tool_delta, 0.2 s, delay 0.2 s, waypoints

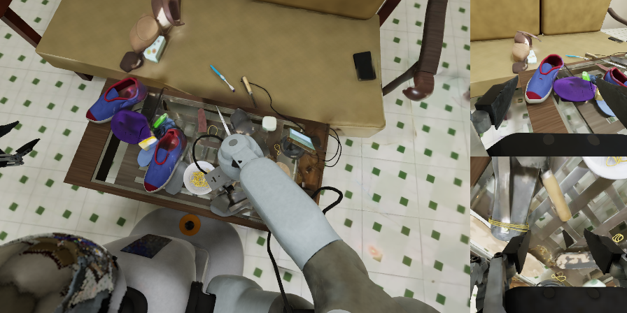R 18 759 126, 2 100 3, -55 -2 83, 66. L -601 615 235, 55 29 78, 82 -4 -56, 92. Camera 945, 0 97 25, 100 0 0

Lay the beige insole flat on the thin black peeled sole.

R469457510500500476501
